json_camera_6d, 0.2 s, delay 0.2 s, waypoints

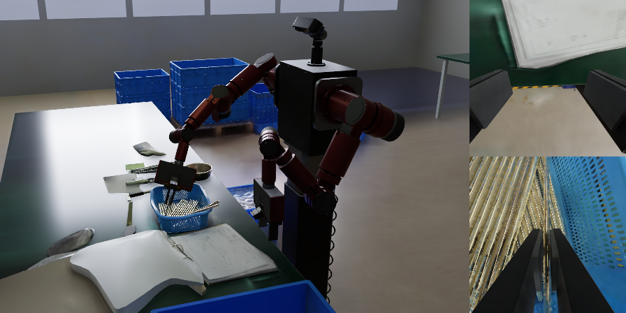R -255 174 1903, -23 95 -21, -96 -25 -11, 6. L 104 228 1542, 1 93 36, -30 -34 89, 78. Camera 856, 0 -94 -34
{"right": {"position": [-0.255, 0.174, 1.903], "rotation": [0.158, -0.172, -0.972, -0.961, -0.255, -0.111], "gripper": 0.006}, "left": {"position": [0.104, 0.228, 1.542], "rotation": [-0.954, 0.115, -0.277, -0.300, -0.337, 0.893], "gripper": 0.078}}

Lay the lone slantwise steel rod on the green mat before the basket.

{"right": {"position": [-0.246, 0.161, 1.899], "rotation": [0.124, -0.102, -0.987, -0.954, -0.288, -0.090], "gripper": 0.000}, "left": {"position": [0.104, 0.228, 1.542], "rotation": [-0.954, 0.115, -0.277, -0.300, -0.337, 0.893], "gripper": 0.078}}
